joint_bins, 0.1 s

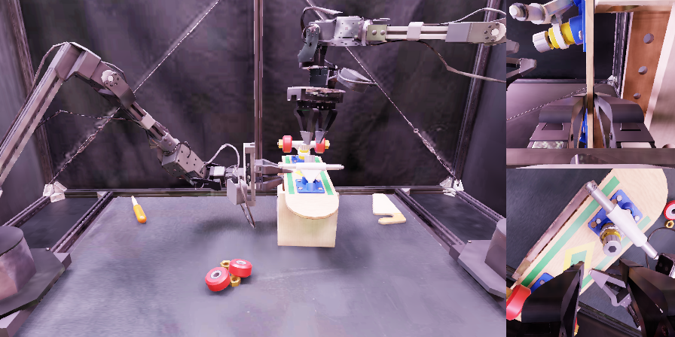R joints -35 14 -16 9 97 -166, 216 -117 229, -19 0 -98, -64 76 12, 33. L joints 40 37 14 -127 65 -122, 259 -70 132, -8 -100 1, 0 -1 -100, 7. Camera -467 43 409, 94 -4 -34, -4 -100 0

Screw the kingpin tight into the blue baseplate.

128 128 128 129 128 127 152 128 128 128 128 128 128 0
